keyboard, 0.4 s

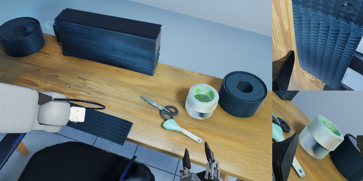R 173 653 348, 5 4 100, 75 -67 -1, 63. L -292 737 543, -29 76 58, -15 56 -81, 70. Camera 785, 0 75 66, 100 0 0

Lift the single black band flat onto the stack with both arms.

R> a95 f8 w16 i4 q8 l24 x23 L> a54 f5 s11 i25 q7 l5 x25
